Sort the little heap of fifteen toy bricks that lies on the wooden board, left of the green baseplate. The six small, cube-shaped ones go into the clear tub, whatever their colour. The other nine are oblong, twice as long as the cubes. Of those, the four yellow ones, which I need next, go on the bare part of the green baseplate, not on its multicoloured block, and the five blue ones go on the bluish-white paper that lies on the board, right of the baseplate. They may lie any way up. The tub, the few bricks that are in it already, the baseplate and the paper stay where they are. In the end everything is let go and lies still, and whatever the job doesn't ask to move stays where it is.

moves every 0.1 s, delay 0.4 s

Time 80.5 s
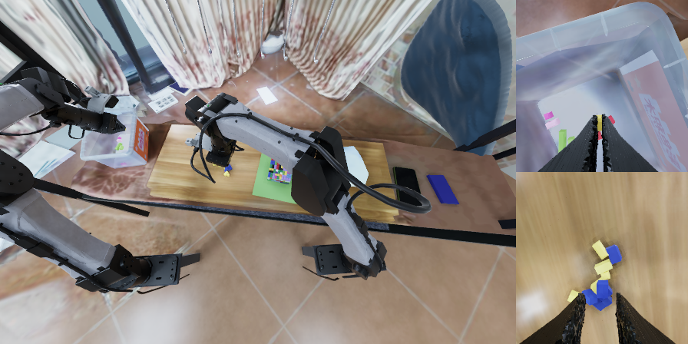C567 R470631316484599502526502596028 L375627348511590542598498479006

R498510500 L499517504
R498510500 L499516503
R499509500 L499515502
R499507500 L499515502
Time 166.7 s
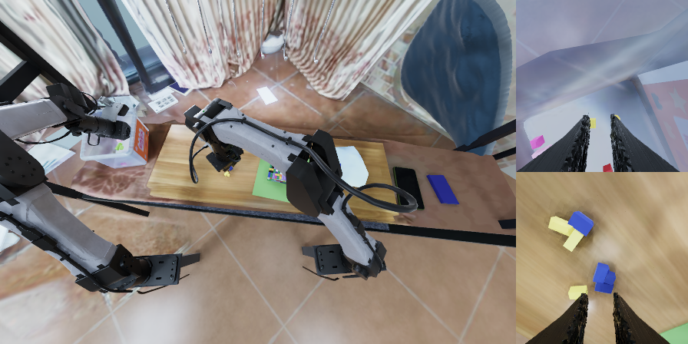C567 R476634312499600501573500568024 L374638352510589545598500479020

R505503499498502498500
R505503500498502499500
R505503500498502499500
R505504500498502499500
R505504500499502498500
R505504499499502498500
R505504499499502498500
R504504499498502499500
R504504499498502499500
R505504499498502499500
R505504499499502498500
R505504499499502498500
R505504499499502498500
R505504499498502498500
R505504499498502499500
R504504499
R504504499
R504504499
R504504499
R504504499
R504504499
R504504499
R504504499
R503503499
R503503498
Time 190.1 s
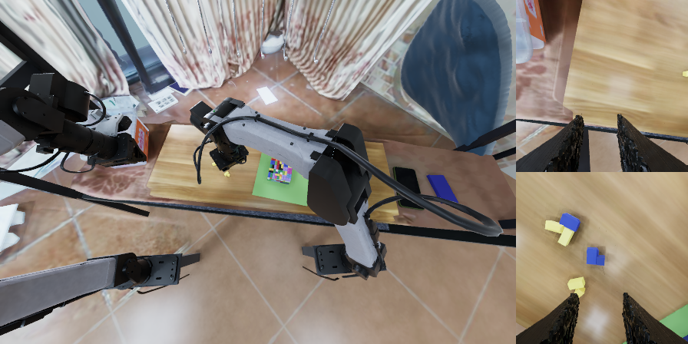C567 R478629313492599508582503558039 L415608306510597522598486515031

R498499504
R499499504
R500500503
R500500502
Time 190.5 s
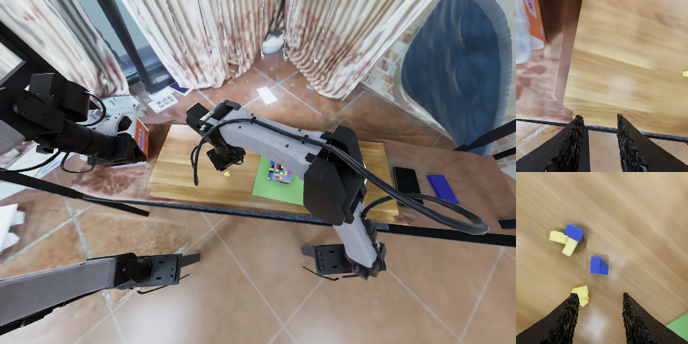C567 R476630314491599511582501557039 L415608306510597522598486515031

R500501502
R504493502 L506502501499505501500
R507486501 L512504502498510502500
R520479499501503500500 L521507504497516504500
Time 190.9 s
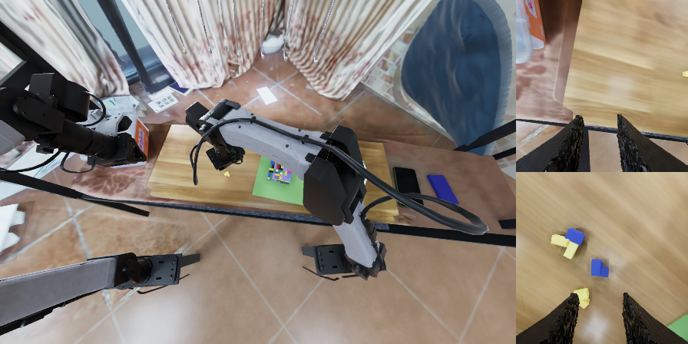C567 R475630314491599512582501557039 L415608306510597522598486515031

R531472497501504501500 L529510505497522505500
R530472496501504501500 L521510505497517505500
R534466499503505503500 L519510507497516505500
R539467499503505503500 L520510510497515506500
R545471495502505502500 L524511512497517507500
R545473497503505502500 L526512512498517507500
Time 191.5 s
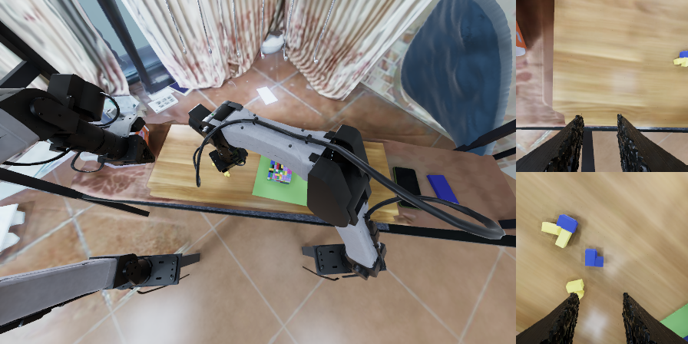C567 R479629313493599510583500556039 L422609306512597520599488499031

R544476498504504503500 L525512512498517507500
R543479497504503503500 L524511512499516507500
R544482497504503503500 L525511513499517508500
R545483498504503503500 L526512512499517508500
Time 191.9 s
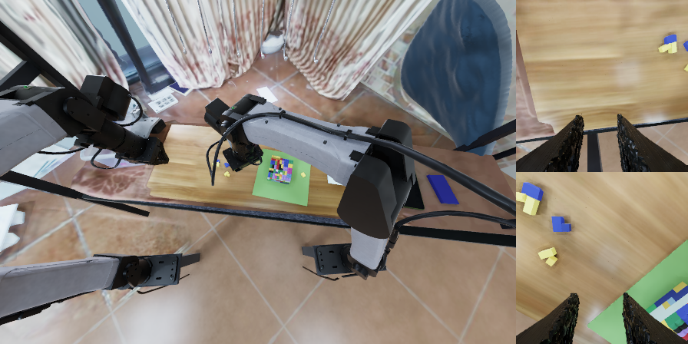C567 R490624311495599510585499552039 L430611307514598515598489485031

R544485497504502503500 L525512512499517508500
R544487496504502503500 L528514512498518508500
R544488495504501503500 L531515513498520509500
R534489496503500503500 L525513511498517508500
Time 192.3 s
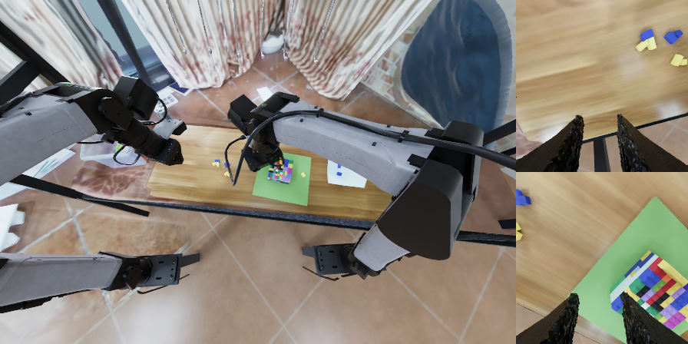C567 R503621309496599510589499546039 L439614308514598511594491468031

R530490497503500503500 L526515509497518509500
R527491496503500503500 L527516508497519509500
R522493495502499502500 L522515507497516509500
R513492496503498503500 L523518503496518510500
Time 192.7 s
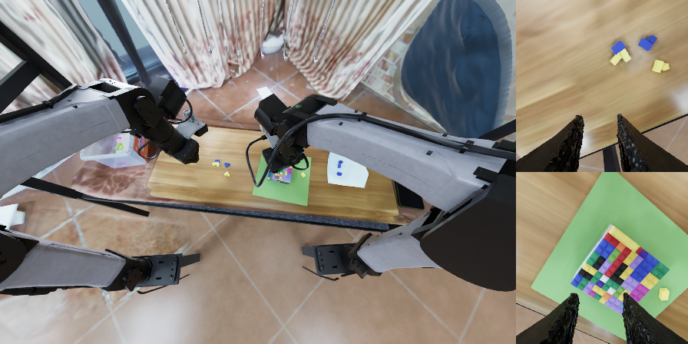C567 R520619307496599511592499540039 L452617312512599508585494448031

R505492497503497503500 L521519502495518510500
R504493496502497502500 L518518502495516510500
R503492497502498503500 L516520499495516510500
R503492498502498503500 L510519497494515511500
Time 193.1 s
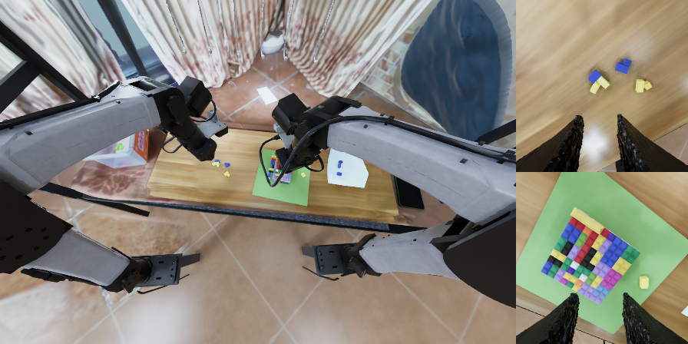C567 R527619307497599512593498538039 L461619316511599508576497435031

R503492498502498503500 L508518497495515511500
R503492498502498503500 L506517497495513510500
R503492498502498503500 L500515494495510510500
R503492498502498503500 L498515495495506509500
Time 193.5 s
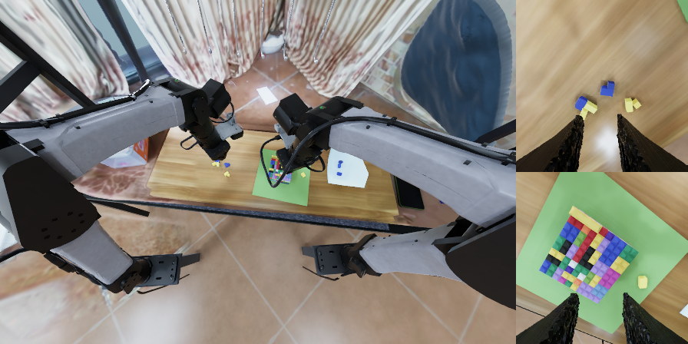C567 R528619307497599512592498538039 L471623318509599506564499423031

R502494497502498502500 L497515495495503508500
R500496497 L499516496495502508500
R499500498 L500517495495502508500
R499501498 L501516495496502508500
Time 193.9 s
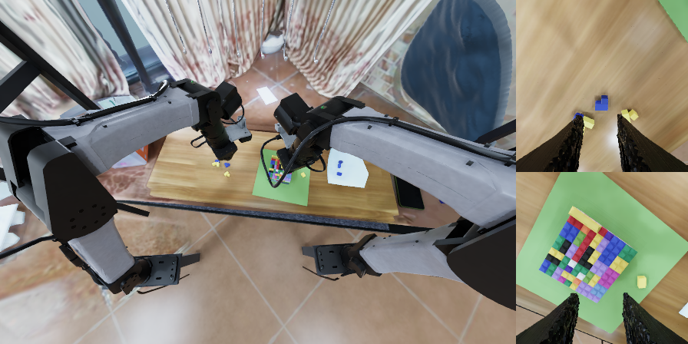C567 R528618307496599513592498539039 L476625319507600504555500416031

R498501498 L500515494496501508500
R499501498 L497514495496501508500
R498501498 L495513496496500507500
R499501498 L493512496496500507500
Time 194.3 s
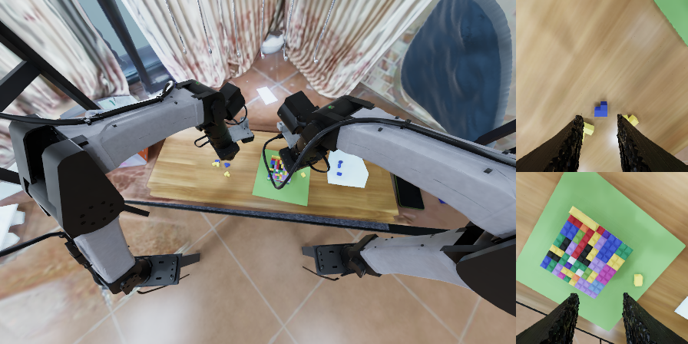C567 R529617307495599515592499539039 L477626320507600504553500415031

R499501498 L493512496496500507500
R498501498 L493512496496500508500
R499501498 L493512496496500508500
R499501498 L493512496496500508500
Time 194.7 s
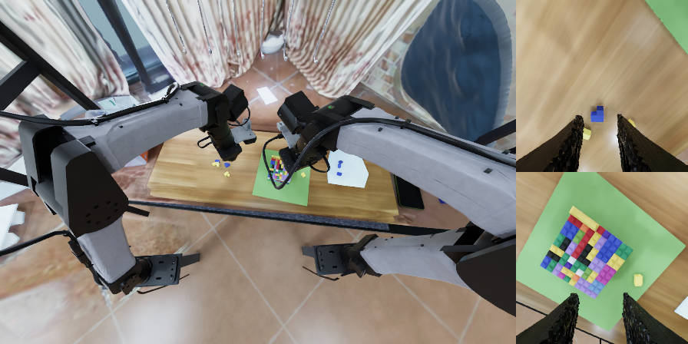C567 R529617307495599515592499540039 L479627319507600504552500415031

R498501498 L492512494496500508500
R499501498 L492512494496500508500
R499501498 L492512494496500508500
R498501498 L492513494496500508500
R499501498 L492512494496500507500
R499501498 L492512494496500507500
R499501498 L492513494496500507500
R499501498 L492512494496500508500
R498501498 L492513494496500508500
R499501498 L492512494496500508500
R499501499 L492512494496500507500
L492512494496500507500
L492512494496500507500
L492513494496500508500
L492512494496500508500
L493512494496500507500
L494510494496500506500
L495509495496500506500
L495508495496500506500
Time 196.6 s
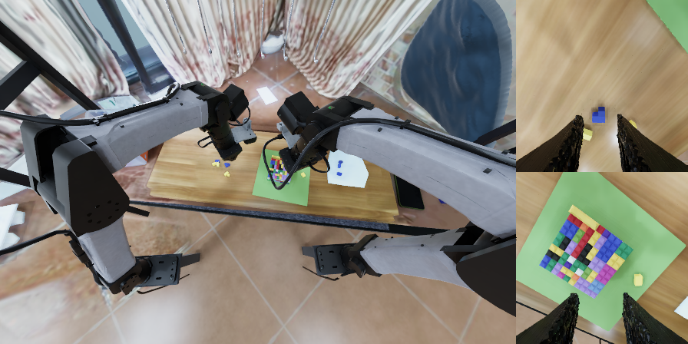C567 R529617307495599515592499540039 L479627320506600504552500415031

L495513495497499505495
L495516495497499505495
L495519495497499505495
L495521495497499505500
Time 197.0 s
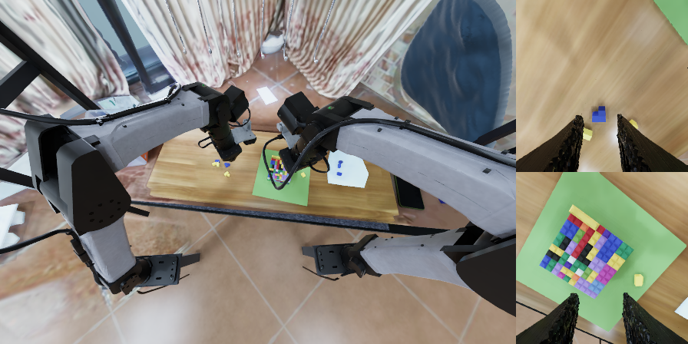C567 R529617307495599515592499540039 L478628319505600503552500415031

L495523496497499505500
L495524497498499505500
L496524497498499505500
L496522497498499505500
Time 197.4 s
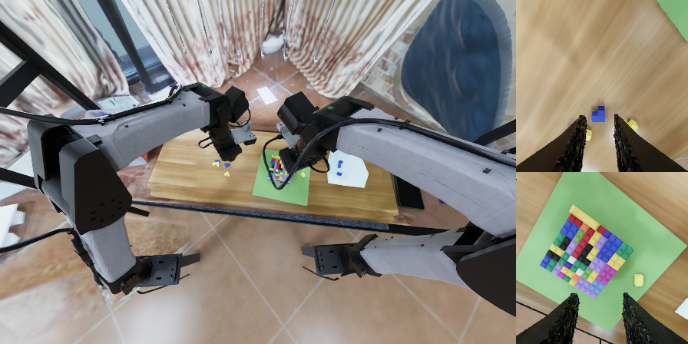C567 R529617307495599515592499540039 L478628319504600502552500415026

L496519498498499504500
L496517498498499504500
L496515497498499504500
L496515497498499505500
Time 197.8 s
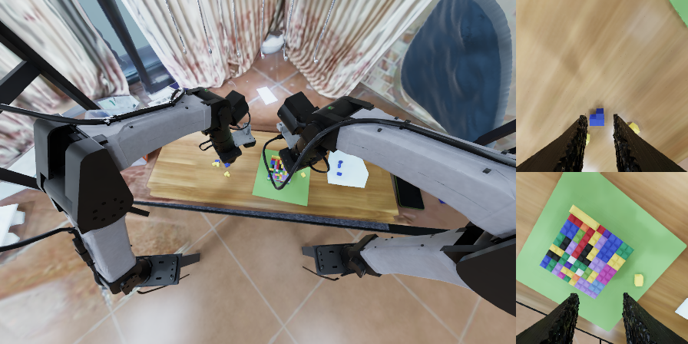C567 R529617307495599515592499540039 L477631318503600501552499415025

L496515497498499505500
L496515497498499505500
L496515497498499504500
L496514497498499504500
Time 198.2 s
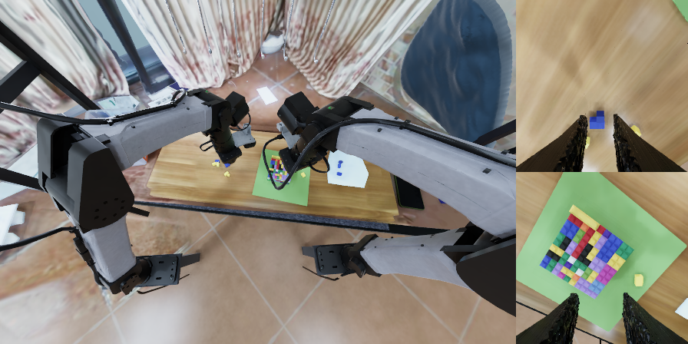C567 R529617307495599515592499540039 L478632319503600501552500415025

L496514497498499504500
L496514497498499504500
L496514497498499504500
L496514496498499504500
L496514496498499505500
L495514496498499505500
L496514497498499504500
L496514497498499504500
L496514497498499504500
L496514496498499504500
L496514496498499504500
L496514496498499504500
L496513497498499504500
L496513497498499504500
L496512497498499504500
L497511497498499504500
L497510497498499504500
L497510498498499503500
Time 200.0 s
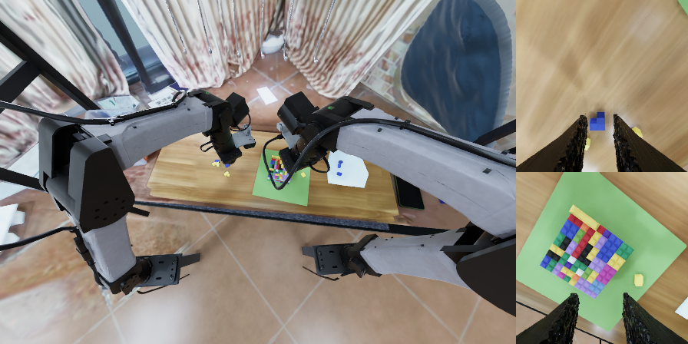C567 R529617307495599515592499540039 L477633319503600501552500415025

L498509498499499503500
L498509498499499503500
L498508498499499503500
L498508498499499503500
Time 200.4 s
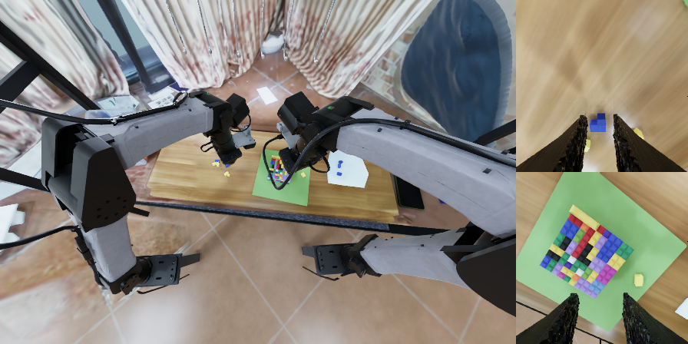C567 R529617307495599515592499540039 L477634319502600501552500415025

L498509498499499503500
L498509498499499503500
L498509498499499503500
L498509498499499503500
L498509497498499503500
L498508497498499503500
L498505498
L498502499
L498501499
L498501499
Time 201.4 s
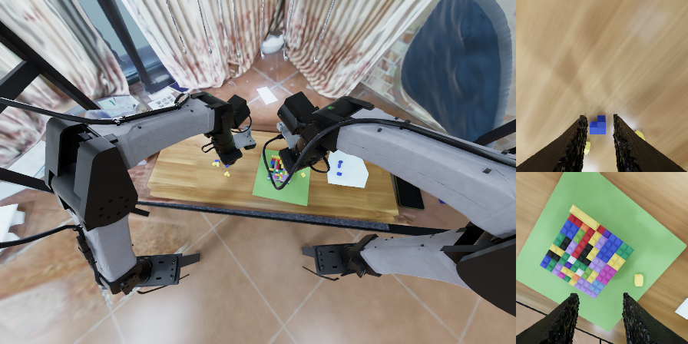C567 R529617307495599515592499540039 L477635319501600501552500415025

L498501499
L498501499
L498501499
L499501499
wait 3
L499498499
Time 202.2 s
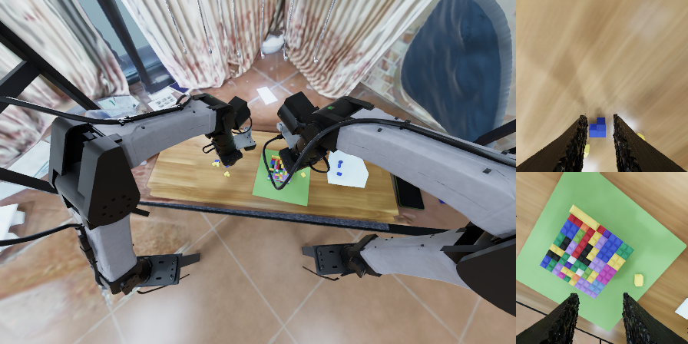C567 R529617307495599515592499540039 L477636318500600500553500415025

L499498499
L500498499
L499501499
L499504499
L499506499
L499509499
L500508499
L500507499
L500505500
L501504501
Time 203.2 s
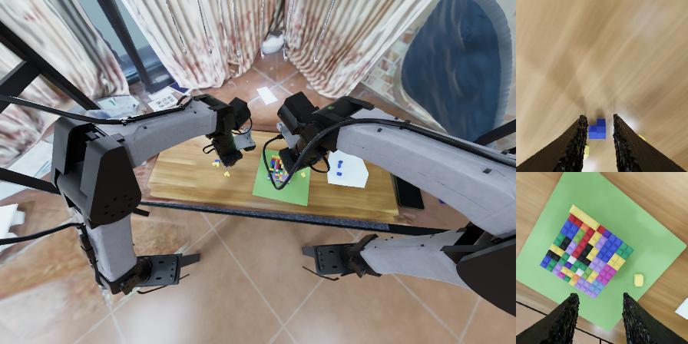C567 R529617307495599515592499540040 L477637318500600500553500415025

L501504501
L501503501
L501503501
L501503501
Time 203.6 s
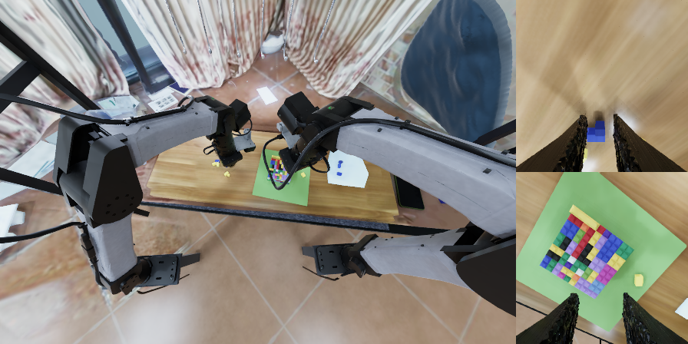C567 R529617307495599515592499540040 L477638318499600499553500415025

L501503501
L501503501
L500503500
L500502500
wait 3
L500500500501500499495
L500500500501500499495
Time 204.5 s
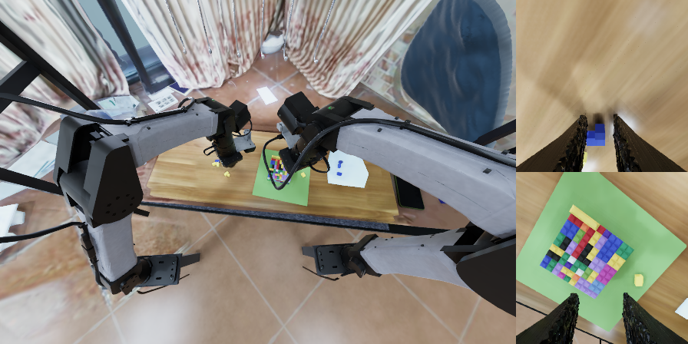C567 R529617307495599515592499540040 L477639318499600499553500415025

L500500500500500500495
L499500499500500500495
L499500499500500500495
L499500499500500500495
L499500499500499500495
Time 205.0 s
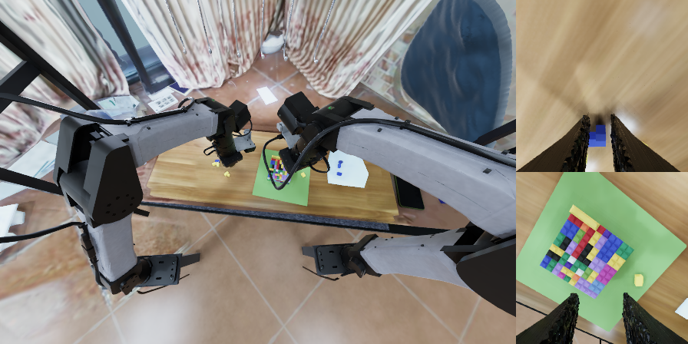C567 R529617307495599515592499540040 L477639318499600500553500415020

L499500500500499500495
L499500500500500500495
hold
hold
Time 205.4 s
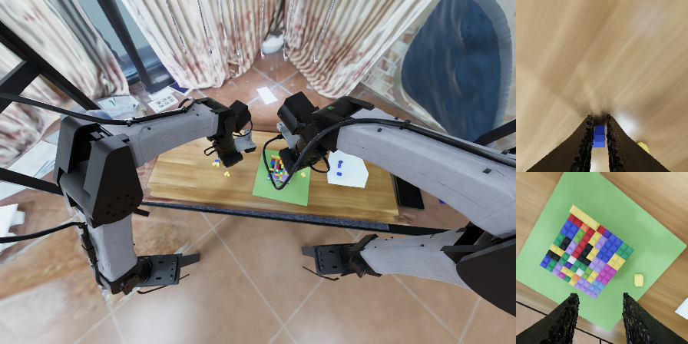C567 R529617307495599515592499540040 L477639318499600500553500415014

hold
hold
L499493499
L499487499
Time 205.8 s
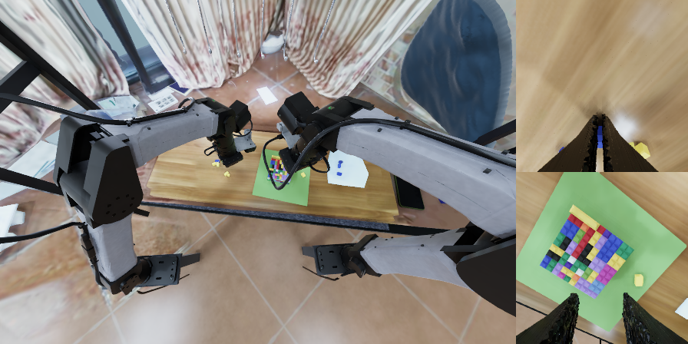C567 R529617307495599515592499540040 L477639318499600500553501415006

L498473499
L497459500
L485452503502494499500
L473451506504489498500
L465454503504486498500
R497500500500497501500 L455458506506483497495
R494500501500494501500 L452463506506482497495
R492500501500491501500 L453469506506483498495
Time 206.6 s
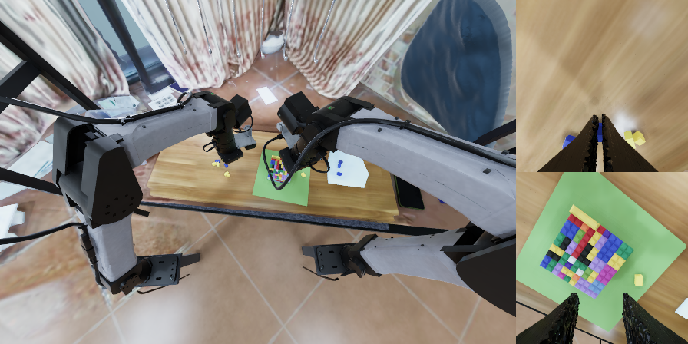C567 R529617307495599515592499540040 L477635319499600500553501415006

R489500503501487502500 L455470511508483497508
R485500505501484502500 L456471513510483497500
R482500506501483503500 L458470514511483496500
R478500507501481503500 L458469516512483496500
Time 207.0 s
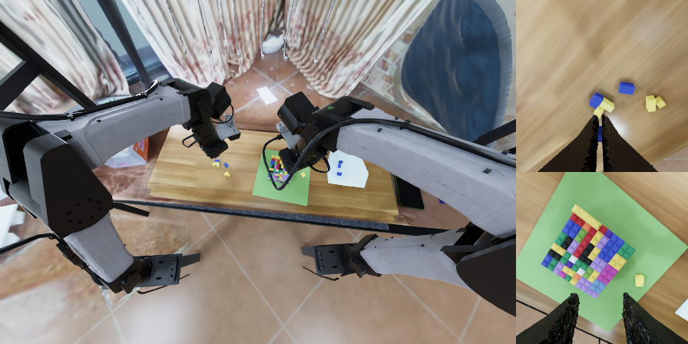C567 R528617306494599514591499542040 L464626321500600503567502425006

R474500509501481503500 L458468517512483496500
R472501510501480503500 L458469516512483496500
R471502510501480503500 L457470516512483497500
R472503509501480503500 L457470515512483497500
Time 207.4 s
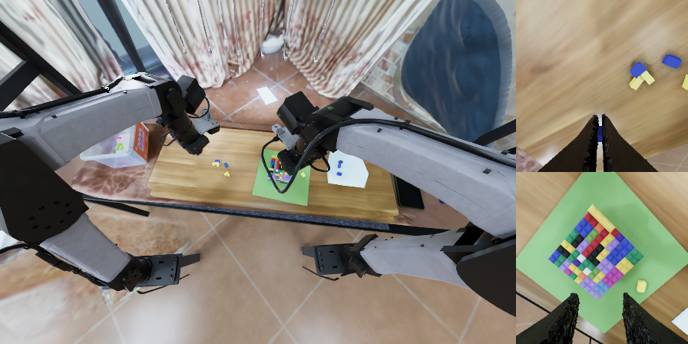C567 R526617306491599513584501553040 L450623322500600505578503438006

R471503509501481503500 L458470515512483497500
R471503509501481503500 L457470514513483497500
R471503509501480503500 L457470514513483497500
R472503509501480503500 L457470514513483497500
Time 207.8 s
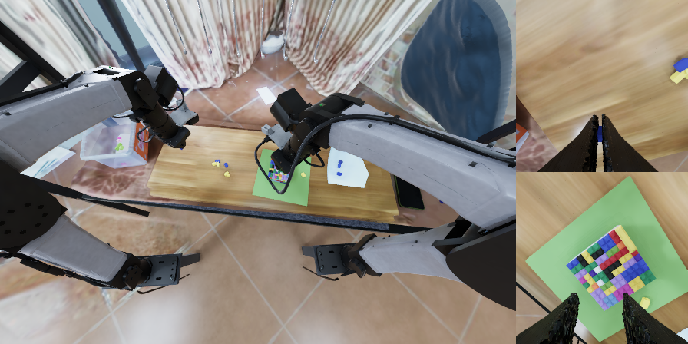C567 R520616307486598512573502568040 L436620326500599511588505453006

R472503509500480503500 L457470516513483497500
R471504508500480503500 L457471516513483497500
R472505507500480502500 L457470518514484498500
R473506504499480502500 L457469520515484498500
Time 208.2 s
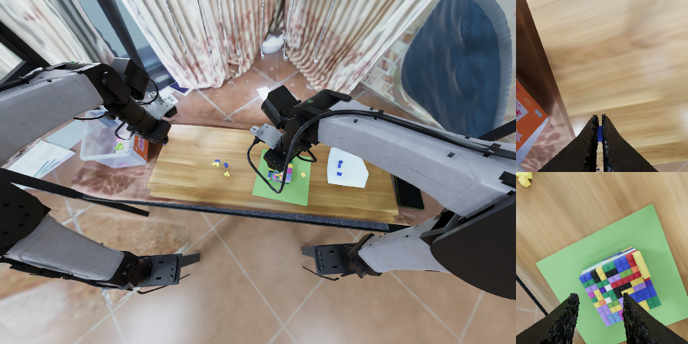C567 R515616309482598511562503578040 L424617328499599516594506467006

R473507504499480502500 L456469523516483498500
R474508503499480501500 L456470524516483498500
R475509501498480501500 L456472525516483497500
R476510500498480501500 L456476525515484497500
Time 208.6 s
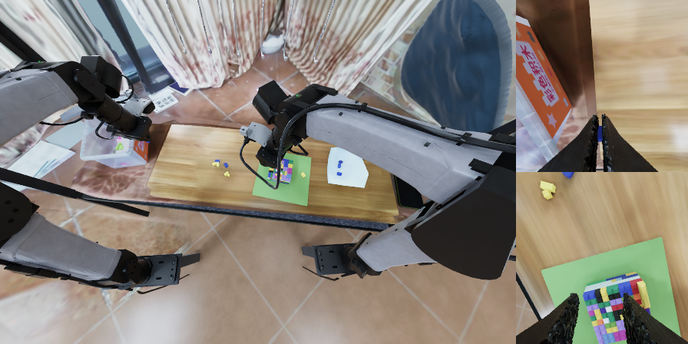C567 R507616311478597509545502589040 L408616330496598519599506486006

R477510500497480501500 L457480525514484497500
R476512500497479501500 L457485525514483496500
R474513499497477500500 L456486524514481496500
R478514496496480500500 L464485523513484497500
